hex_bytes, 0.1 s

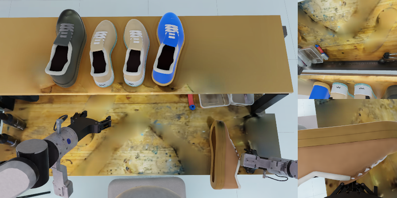R 357 1076 98, -53 82 23, 18 -15 97, 0. L -151 753 185, 31 77 55, -95 20 26, 69. Camera 1118, 0 95 31, 100 0 0

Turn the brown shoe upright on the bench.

8247FA80D800800800FFF800800800800800800000
